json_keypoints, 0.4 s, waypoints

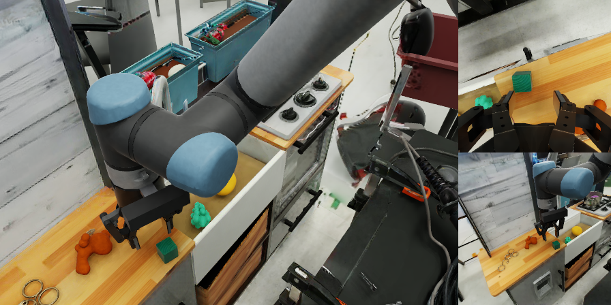R 603 191 72, -1 0 -100, 28 96 0, 50. Camera 241 406 660, 46 -54 -70, -76 -65 0
{"arm": {"points": [604.1, 190.9, 192.0, 593.5, 157.4, 72.1, 612.8, 224.5, 71.9]}}

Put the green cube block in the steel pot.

{"arm": {"points": [589.6, 176.4, 188.6, 581.0, 142.1, 68.7, 596.1, 210.6, 68.6]}}
